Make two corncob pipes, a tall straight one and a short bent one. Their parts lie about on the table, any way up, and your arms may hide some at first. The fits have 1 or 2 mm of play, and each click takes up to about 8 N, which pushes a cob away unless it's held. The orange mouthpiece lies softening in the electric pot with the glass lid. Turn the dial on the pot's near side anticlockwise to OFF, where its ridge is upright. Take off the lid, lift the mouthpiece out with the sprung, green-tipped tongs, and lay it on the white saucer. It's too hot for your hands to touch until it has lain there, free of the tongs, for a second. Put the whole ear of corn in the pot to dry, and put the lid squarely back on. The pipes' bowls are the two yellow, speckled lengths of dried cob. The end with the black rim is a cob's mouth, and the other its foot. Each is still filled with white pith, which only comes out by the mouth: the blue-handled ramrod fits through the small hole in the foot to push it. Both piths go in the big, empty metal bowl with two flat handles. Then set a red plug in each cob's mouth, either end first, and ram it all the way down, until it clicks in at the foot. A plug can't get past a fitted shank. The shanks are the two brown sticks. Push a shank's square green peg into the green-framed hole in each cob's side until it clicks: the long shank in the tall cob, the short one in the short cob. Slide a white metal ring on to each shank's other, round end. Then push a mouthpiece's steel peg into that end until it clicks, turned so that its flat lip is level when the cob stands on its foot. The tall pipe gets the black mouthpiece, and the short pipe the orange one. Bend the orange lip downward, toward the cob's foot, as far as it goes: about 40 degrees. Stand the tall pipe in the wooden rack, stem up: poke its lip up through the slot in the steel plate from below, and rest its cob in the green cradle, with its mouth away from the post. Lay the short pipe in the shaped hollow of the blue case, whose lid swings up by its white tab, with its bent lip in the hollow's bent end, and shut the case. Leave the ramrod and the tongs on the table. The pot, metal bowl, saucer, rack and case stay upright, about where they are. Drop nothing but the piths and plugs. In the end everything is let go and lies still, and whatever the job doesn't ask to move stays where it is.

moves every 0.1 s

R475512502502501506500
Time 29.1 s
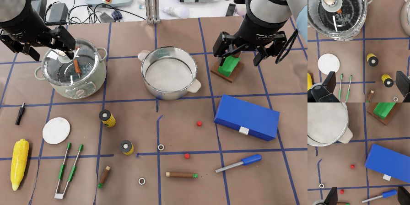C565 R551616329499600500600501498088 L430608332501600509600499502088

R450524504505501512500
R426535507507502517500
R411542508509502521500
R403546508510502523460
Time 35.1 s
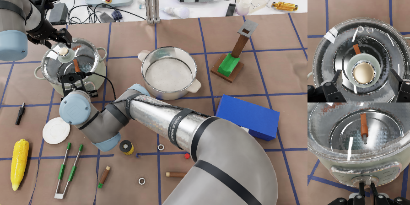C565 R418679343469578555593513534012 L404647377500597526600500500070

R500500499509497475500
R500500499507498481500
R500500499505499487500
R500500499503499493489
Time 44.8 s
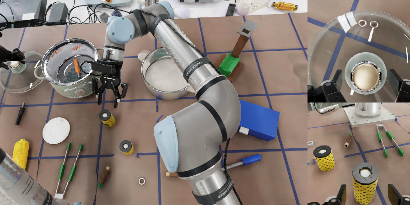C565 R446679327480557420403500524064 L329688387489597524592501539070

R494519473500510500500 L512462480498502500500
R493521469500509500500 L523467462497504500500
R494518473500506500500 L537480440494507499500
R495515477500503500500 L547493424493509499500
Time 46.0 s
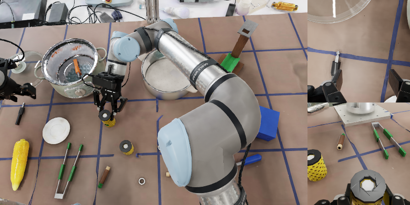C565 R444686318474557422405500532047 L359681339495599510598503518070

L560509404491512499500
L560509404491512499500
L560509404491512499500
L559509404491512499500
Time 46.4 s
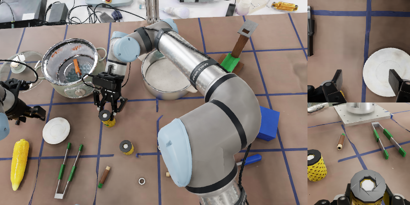C565 R444686318473557423405500532047 L373683316496600503600503508070

L559509404491512498500
L559509405491512498500
L559509405491512498500
L559509405491512498500
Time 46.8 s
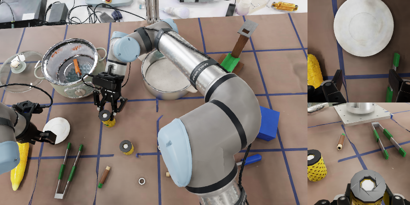C565 R444686318473557423405500532047 L390684291498600495600502496070

L555508411491511499500
L551508417492510499500
L541507433493508499500
L532506447495506499500
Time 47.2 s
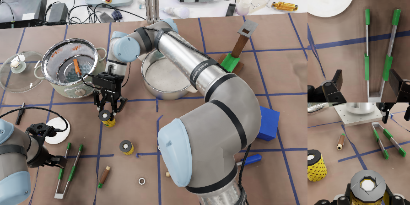C565 R444686318473557423405500532047 L402686271498599489599501488070

L521504465496504499500
L513503478498503500500
L507502488
L503502493
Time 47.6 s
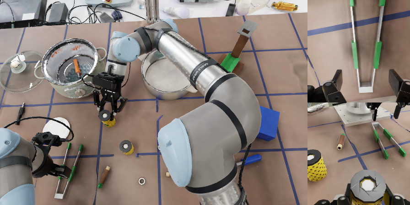C565 R444686318473557423405500532047 L406686265498599487599500485070

L502502496
L501502497
L500501498
hold
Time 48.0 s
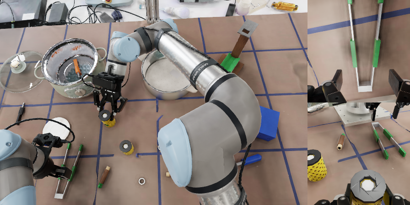C565 R444686318473557423405500532047 L406687264498599487599500485070

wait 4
L501514501
L501528501
L501537501
L502542500
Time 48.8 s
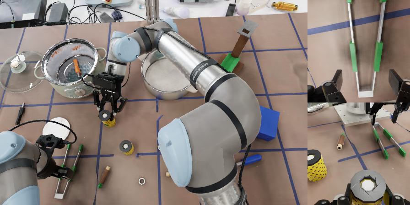C565 R444686318473557423405500532047 L406690264498599486599500485070

L502535500
L501528499
L501519499500500500474
L501512500500500500474
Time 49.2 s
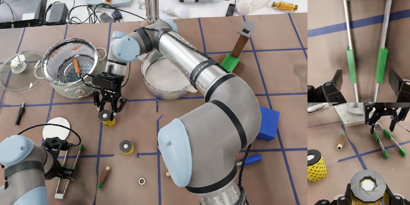C565 R444686318473557423405500532047 L406699264498599486599500485070

L501506500500500500474
L501503500
L501502500500500500490
hold
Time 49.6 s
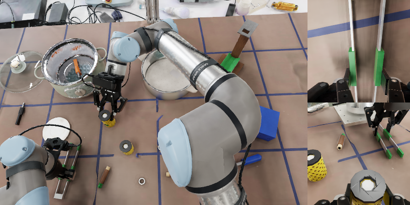C565 R444686318473557423405500532047 L406700264498599486599500485045

hold
hold
hold
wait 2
R502489500501502497490 L500484501
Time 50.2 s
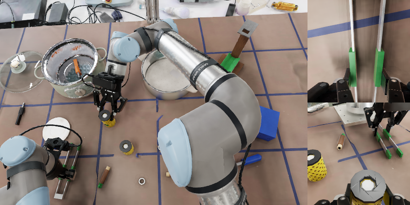C565 R444686318473557423405500532047 L407700264498599486599500485044

R504478501502504495490 L499468501
R511477502505512486490 L498453514498497498500
R519478504509519477490 L496444526497495497500
R527488505513527467490 L495439542495493495500
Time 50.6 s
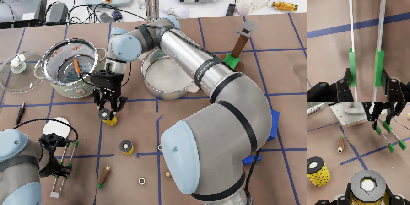C565 R446681318474563427409508540047 L406691266499599485599499487044

R534496507516533460490 L493437554494491494500
R538502508518537456490 L493436563492489493500
R541505508519540453490 L492437568491488493500
R541506508520541452490 L493439572490488492500
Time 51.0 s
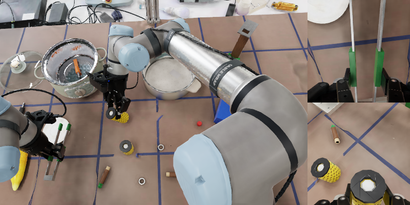C565 R453681319480578441427528562047 L405678278505598480600493494044

R542506508520542452490 L493440575490487492500
R543506508520542451490 L494444577489487492500
R543506508520542451490 L495446579488486492500
R543506508521542451490 L497451582487485493500
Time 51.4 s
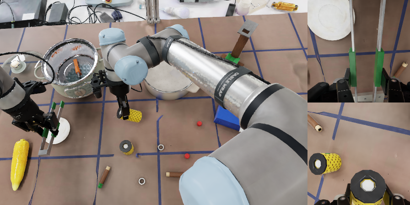C565 R464683321501592461473538589047 L403663298516594471599486507044

R543505508521541451490 L498454584486485493500
R543505507521541451490 L500459586485484493500
R543504507521540451490 L502463588484484493500
R540509506519537455490 L505469589482483494500
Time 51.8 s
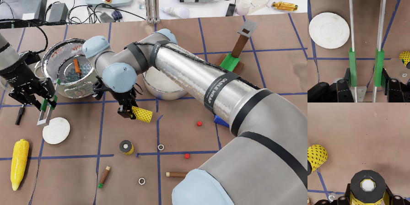C565 R475684322528592472519523595047 L403652319526589462596482522044

R536513506517534459490 L507474590481482494500
R527522504513525469490 L511483591478481495500
R519531503509517478490 L515490590477480495500
R511531502505510487490 L521502587474479496500
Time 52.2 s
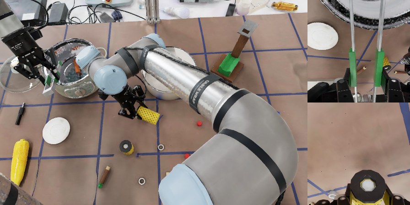C565 R482689323547584474544503590047 L405647341537580452590483540044

R506530502503505493490 L525512584472478497500
R503524501501503496490 L528521575472479498500
R502519501 L530528566473480499500
R502513500 L526527551477484499500
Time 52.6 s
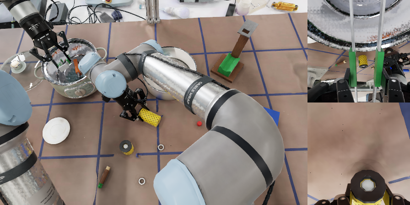C565 R483695323550583473547500588047 L411651360548567443581492558044

R501509500 L521523539482488500500
R501506501500500500522 L514516525488492500500
R501504501500500500522 L509510515493495500500
R501503501500500500522 L505505508496498500500
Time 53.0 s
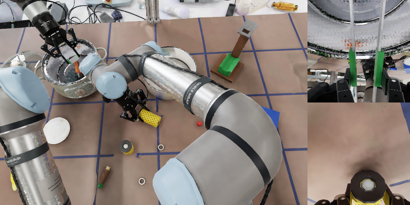C565 R483696323550583473548500588047 L415656367552560439576499565044

R501503500500500500522 L502502504
R501502500500500500522 L501501502
R501502500500500500507
hold
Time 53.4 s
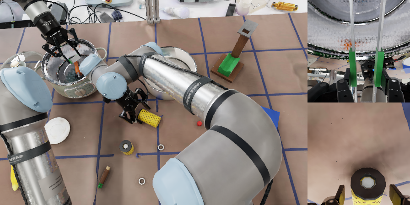C565 R483696323550583474548500588069 L416656368553559439576500565044

hold
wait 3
R491485505 L496503493501507500500
R482470510 L492507487501514500500
R477459507500497506500 L489511481501521500500
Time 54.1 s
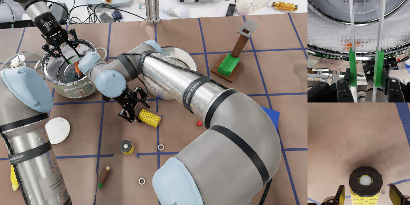C565 R482695324550583473548500588069 L415657367551559437577500563044

R474453502500493513500 L488513478501525500500
R479455489500487527500 L491515477500521500500
R483456479500481539500 L496516478500516500500
R488465469501477548500 L500517479500510500500
